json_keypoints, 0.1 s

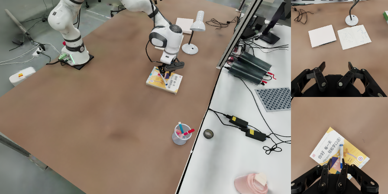R 661 -384 69, 1 1 -100, -69 -72 -2, 42. L 276 261 220, 37 -2 -93, -8 -100 0, 88. Camera 861 -1163 862, -24 54 -80, 88 47 6
{"right": {"points": [659.3, -385.3, 189.0, 682.6, -361.0, 69.6, 639.5, -406.2, 68.4]}, "left": {"points": [231.2, 264.1, 331.0, 271.4, 207.2, 219.4, 279.6, 315.0, 219.8]}}

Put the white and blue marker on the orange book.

{"right": {"points": [642.7, -378.2, 236.0, 670.6, -348.8, 115.9, 614.2, -407.9, 116.1]}, "left": {"points": [231.2, 264.0, 331.1, 271.4, 206.8, 219.4, 279.6, 315.3, 219.8]}}
